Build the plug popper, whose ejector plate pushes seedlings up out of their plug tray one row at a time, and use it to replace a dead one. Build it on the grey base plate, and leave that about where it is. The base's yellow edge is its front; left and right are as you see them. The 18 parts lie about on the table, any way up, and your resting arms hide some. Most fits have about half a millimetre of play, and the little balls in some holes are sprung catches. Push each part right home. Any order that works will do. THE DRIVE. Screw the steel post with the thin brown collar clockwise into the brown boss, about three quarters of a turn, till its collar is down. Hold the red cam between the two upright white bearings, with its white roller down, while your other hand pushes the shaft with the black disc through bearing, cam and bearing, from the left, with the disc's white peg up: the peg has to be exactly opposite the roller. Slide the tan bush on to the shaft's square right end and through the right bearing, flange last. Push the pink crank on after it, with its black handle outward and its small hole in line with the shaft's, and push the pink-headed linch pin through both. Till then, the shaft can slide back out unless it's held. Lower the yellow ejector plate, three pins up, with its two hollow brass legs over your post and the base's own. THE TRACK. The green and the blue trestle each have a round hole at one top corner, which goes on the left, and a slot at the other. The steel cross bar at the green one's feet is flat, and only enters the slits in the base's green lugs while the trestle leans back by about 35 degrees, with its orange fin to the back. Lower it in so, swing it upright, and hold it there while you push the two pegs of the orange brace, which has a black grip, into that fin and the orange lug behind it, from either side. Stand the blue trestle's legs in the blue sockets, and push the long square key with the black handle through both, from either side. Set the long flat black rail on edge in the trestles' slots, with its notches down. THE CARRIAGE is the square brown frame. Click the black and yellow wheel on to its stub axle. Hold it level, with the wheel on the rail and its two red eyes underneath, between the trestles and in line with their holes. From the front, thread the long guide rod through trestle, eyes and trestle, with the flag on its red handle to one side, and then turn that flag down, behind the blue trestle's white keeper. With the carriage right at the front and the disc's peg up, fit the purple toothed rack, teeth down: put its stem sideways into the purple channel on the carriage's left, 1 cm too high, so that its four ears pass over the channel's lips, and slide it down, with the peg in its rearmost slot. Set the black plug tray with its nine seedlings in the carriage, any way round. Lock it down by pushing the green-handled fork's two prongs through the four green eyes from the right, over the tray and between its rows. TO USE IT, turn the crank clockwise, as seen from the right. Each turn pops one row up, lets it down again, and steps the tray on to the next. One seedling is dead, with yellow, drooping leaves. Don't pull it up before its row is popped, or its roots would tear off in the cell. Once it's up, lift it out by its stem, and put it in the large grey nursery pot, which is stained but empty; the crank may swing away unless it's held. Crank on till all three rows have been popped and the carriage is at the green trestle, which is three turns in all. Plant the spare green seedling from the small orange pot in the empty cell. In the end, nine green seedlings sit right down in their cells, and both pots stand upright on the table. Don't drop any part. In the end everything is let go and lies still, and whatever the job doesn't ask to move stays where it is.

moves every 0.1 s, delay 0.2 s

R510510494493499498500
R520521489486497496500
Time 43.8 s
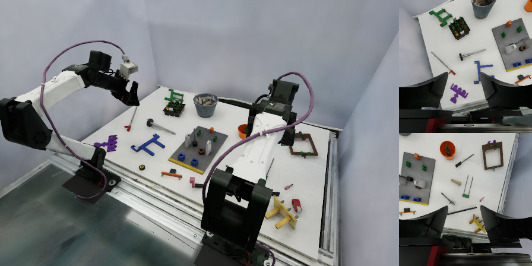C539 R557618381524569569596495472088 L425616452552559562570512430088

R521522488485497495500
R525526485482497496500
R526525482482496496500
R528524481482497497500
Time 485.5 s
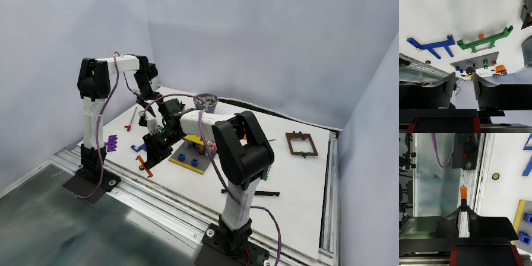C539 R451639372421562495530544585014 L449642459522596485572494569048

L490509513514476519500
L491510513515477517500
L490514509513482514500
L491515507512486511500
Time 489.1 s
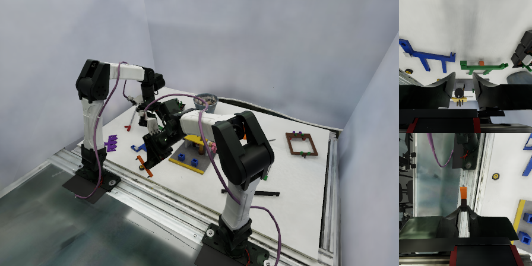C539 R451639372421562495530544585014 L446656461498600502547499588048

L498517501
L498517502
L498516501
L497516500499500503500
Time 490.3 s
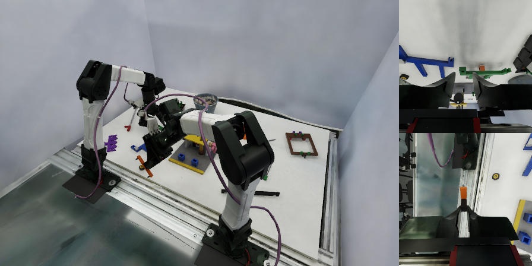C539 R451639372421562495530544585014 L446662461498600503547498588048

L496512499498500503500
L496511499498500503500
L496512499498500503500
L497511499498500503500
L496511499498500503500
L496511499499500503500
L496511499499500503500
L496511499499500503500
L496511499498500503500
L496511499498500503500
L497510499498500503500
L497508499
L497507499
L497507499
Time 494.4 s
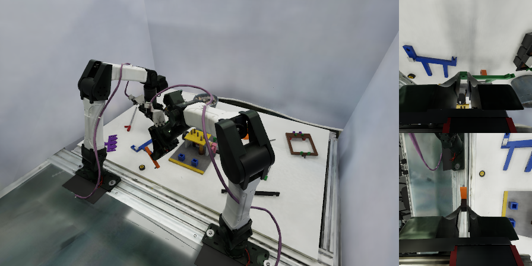C539 R458635380427568507544539581014 L445656461489599507551499586018

R537499535499519485490 L514440509517513500490
R540498535499520486490 L515444509516515500490
R541497534500520486490 L516448509516515500490
R542498533499520486490 L516451510515515500490
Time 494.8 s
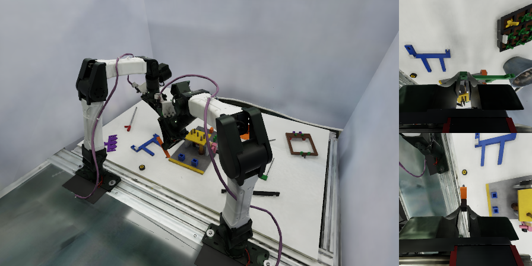C539 R467633391437575520560532573014 L451643463491597521561489578018

R544498531499520486490 L517453510515516500490
R545498530499520486490 L518455510514517501490
R546499528499520486490 L519459511514517501490
R548499526499520486490 L521465512513518502490
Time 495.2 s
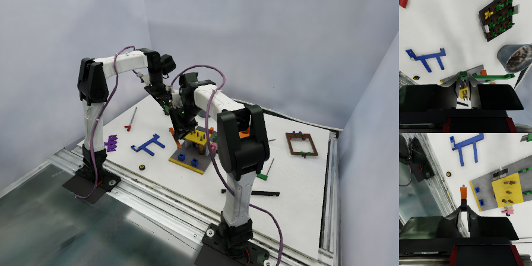C539 R477630401449580531575524562014 L457632464494594533572481567018

R550500525499520485490 L522471512512518504490
R547500522499518486490 L521476512511517504490
R549500520499519486490 L523477512511517504490
R551500519499519487490 L524477512511518504490
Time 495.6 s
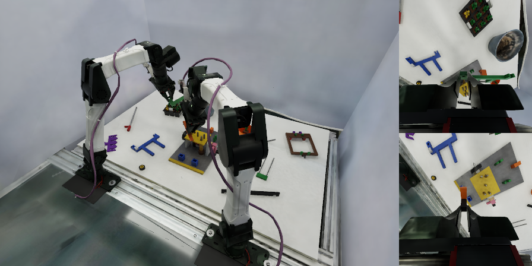C539 R490628409463584539586514549014 L463624466498590544582477552018

R549500517499518487490 L524477513511517503490
R552499516499519487490 L526480513512517503490
R552499515499519486490 L526482513512518503490
R550499513498518487490 L527482514512517502490
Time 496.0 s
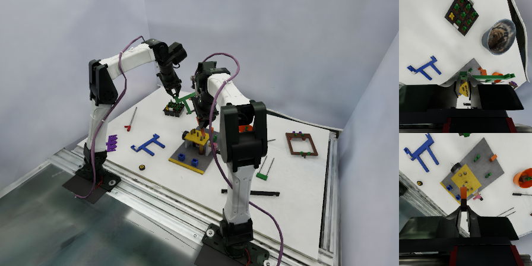C539 R502627414478587544593506536014 L471620467502587550591478536018

R553500511499519487490 L531482516513517502490
R555500509498520486490 L533483516513518501490
R553501507498519487490 L531484515512517501490
R555500507499519486490 L531487514512518501490
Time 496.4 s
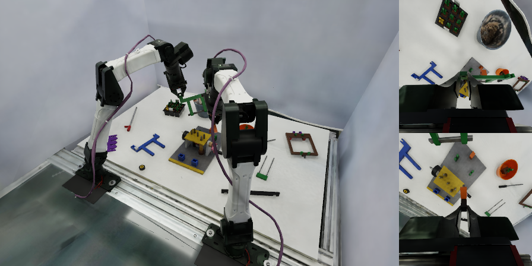C539 R515625418492588547598497522014 L477620468505584554597482519018

R556500505499520486490 L532487515512518501490
R554500503499519486490 L531487515512517501490
R556503501498519487490 L536488514512519500490
R556506499498519489490 L539491513513521500490
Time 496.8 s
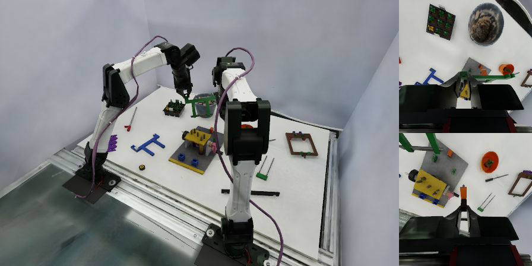C539 R529625419508588547599487507014 L485622469510582557599488501018

R547507498498516491490 L533490512512517499490
R532504500499512493490 L538495510511520498490
R517501503500507494490 L542501508509522498490
R509502504500505495490 L536499509508519497490
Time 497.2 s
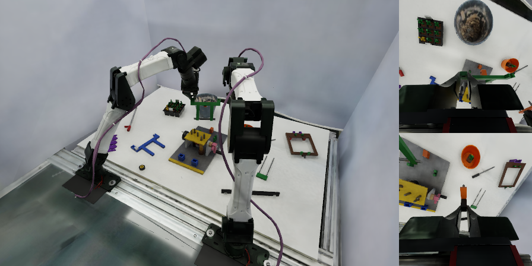C539 R542626419520587544598481493014 L493624469516579559598494483018

R509502504500504496490 L534501504507519496490
R509502504500504496490 L532499500507520495490
R509502504500504496490 L525501498505517494490
R507502504500504496490 L520495497505515493490
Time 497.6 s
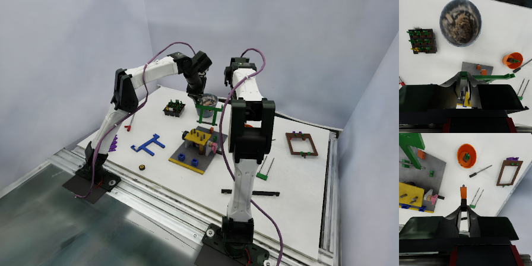C539 R543625419522587543597480491014 L499630469522578559594499466018

R507502504500504496490 L516483499506510490490
R508502504500504496490 L513473502506507488490
R509502504500504496490 L512466503506505487490
R509502504500504496490 L510470503505504489490
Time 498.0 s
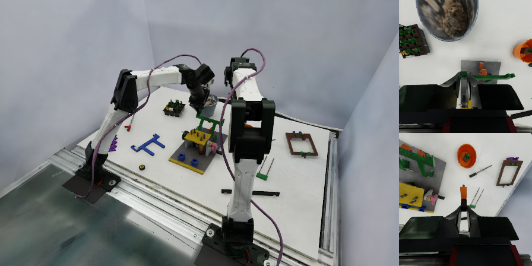C539 R543625419522587543597480491014 L501642467523581554590504456018

R508502504500504496490 L509473503504503490490
R508502504500504496490 L508475502504503491490
R508502504500504496490 L508475502504503491490
R508502504500504496490 L507477504504502492490
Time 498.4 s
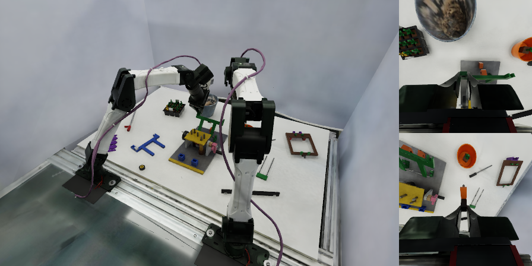C539 R543625419522587543597480491014 L501642466525580554589503455018

R508502504500504496490 L507479506505502493490
R507501504500503496490 L509476508505501493490
R505499504501502497490 L509475508505501492490
R503496503 L509474508505501492490
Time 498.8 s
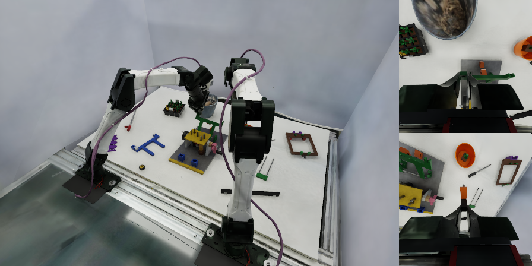C539 R544627419524587542597478490014 L500644466524581553589504454018

R502496502 L509474508505501492490
R501496502 L509474508505501492490
R501496502 L509474508505501492490
R501496502 L509474508505501492490
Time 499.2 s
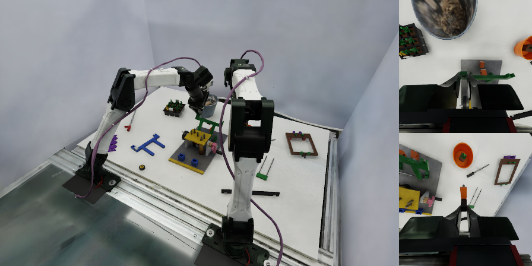C539 R545627419526587542596476489014 L500644466524581553589504454018

R501497501 L509475508505501492490
R501497501 L508475507505500493490
R501497501 L508476506504500493490
R501497501 L507479505504500493490
R500497501 L506481505503500494490
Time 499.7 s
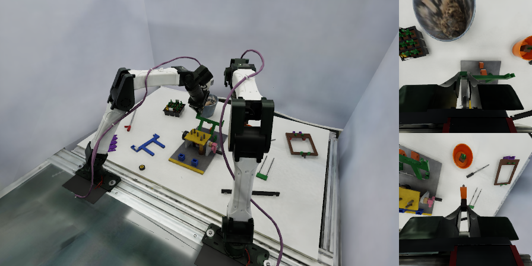C539 R545627419527587542596476489014 L501643466526580554588503453018

R500497501 L506481504503499494490
R500497501 L506481504503499494490
R501497501 L506481504503499494490
R501497501 L506481505503499494490
R501498501 L506481505503499494490
R500498501 L506481505503499494490
R500498501 L506481504503499494490
R500498501 L506481504503499494490
R501498501 L505483504503499494490
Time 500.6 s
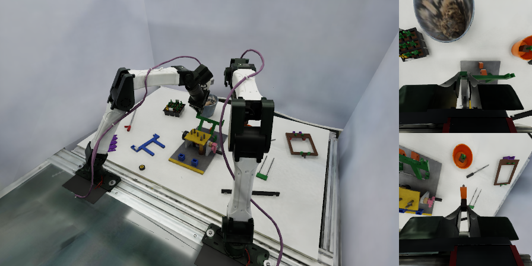C539 R545626420527587542596476488014 L501642466526580554588503452018

R501498501 L504484504503499495490
R501498501 L502487502502499496490
R500498501 L501490501501499497490
R500498501 L500491501501499497490
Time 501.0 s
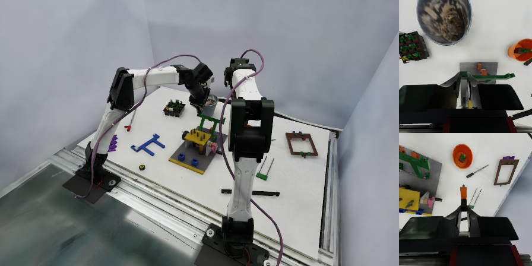C539 R545626420527587542596476488014 L502640467529578556588502452018

L500491501
L501491501
L500492500
L500493500
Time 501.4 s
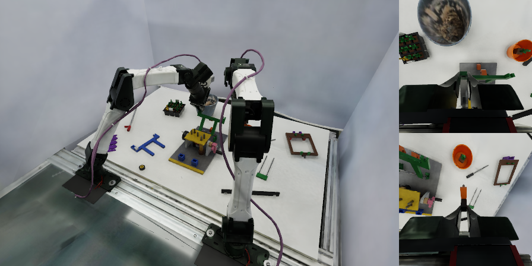C539 R545626420527587542596476488014 L503639467529577556588501452018

L500493500
L500494500
L500493500
L499494500
L499494500
L499494500
L499494500
L499494500
L499495499
L499497499
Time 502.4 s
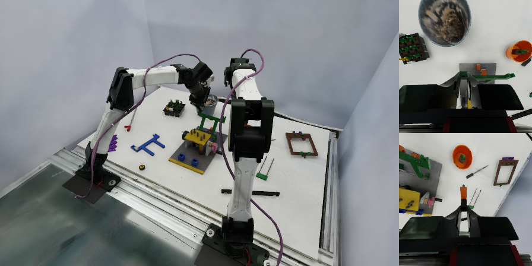C539 R545626420527586543596476488014 L503639467530577556588501452018

L499498499
L499498499
L499498499
L499498500
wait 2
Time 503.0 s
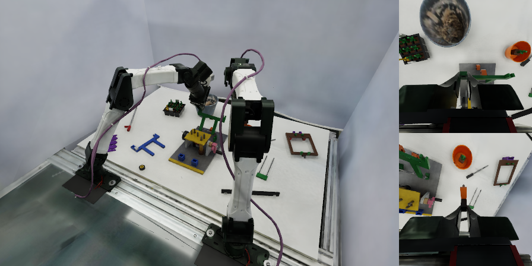C539 R545626420527586543596476488014 L503638467531577557588500452018

hold
L501500501500499498490
L502500503501499497490
L500503503
L498506502
L497506501
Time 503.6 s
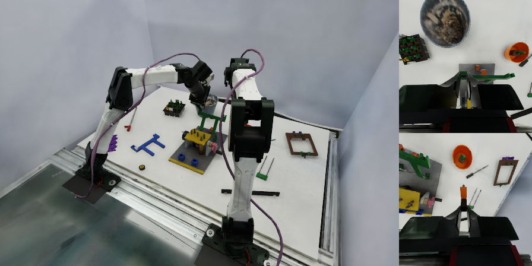C539 R545626420527586543596476488014 L503637468531576557588499452018

L498504502
L499502502
L499501503
L498501502
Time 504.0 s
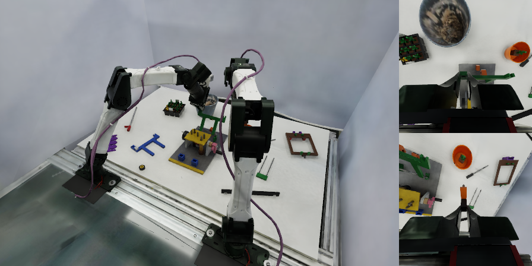C539 R545626420527586543596476488014 L503638467532575558588499452018

L498502502
L498502502
L498502502
L498502502
L498502502
L498502502
L498502502
L498502502
L498502502
L498502502
L498502502
L498502501
L498502502
L498502501
L498502501
L498502501
L498502501
L498502501
L498502501
hold
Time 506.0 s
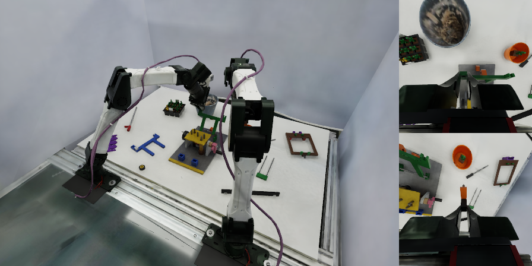C539 R545626420527586543596476488014 L503639468532575558588499453018

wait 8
L501501500
L502502500
L502503500
L502505500
L501507500
L500509499
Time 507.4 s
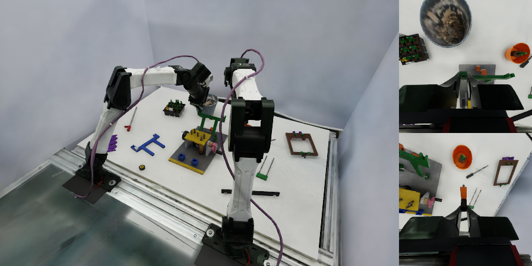C539 R545626420527586543596476488014 L503639468532575558588498453018

L500507499
L501503500
hold
hold
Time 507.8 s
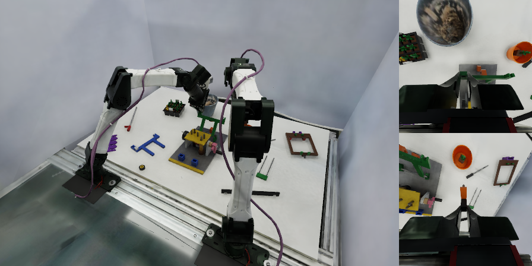C539 R545626420527586543596476488014 L502641468532576557588499453018

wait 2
L501500501
L502501501
L501504501
L500506500
L500507500
L499506499
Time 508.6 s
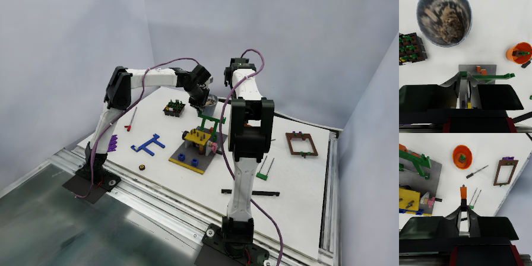C539 R545626420527586543596476488014 L503641468532575558588498453018

L500503500
L500502500
hold
hold
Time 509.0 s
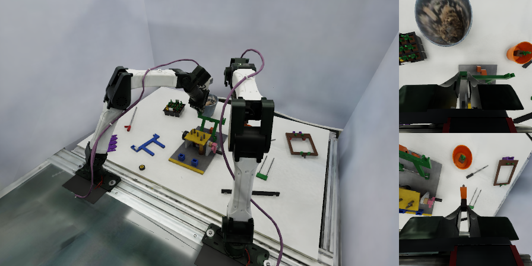C539 R545626420527586543596476488014 L503643468532575558588498453018

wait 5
L501502500
L502504501
L502506501
L502508501
L502511500
L501512499
L501510499
L501506499
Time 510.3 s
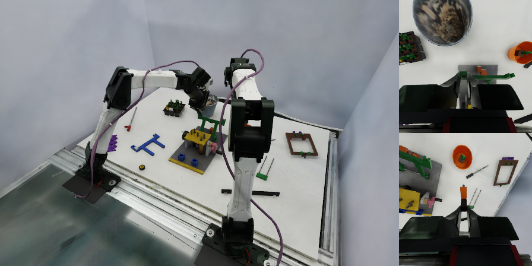C539 R545626420527586543596476488014 L503644468532575558588498453018

L501502499
L501502499
L501502499
L501502499
L501502499
L501502499
L501502499
L501502499
L501502499
L501502499
L501502500
L500502500
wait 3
L504493503507499496490
L507485505514499491490
L505479502520498488490
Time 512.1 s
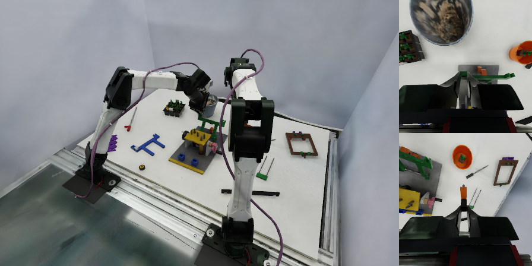C539 R545626420527586543596476488014 L503646468532575558588498453018

L504475500525498486490
L503474498526498485490
L502474497525497485490
L501476496523497486490
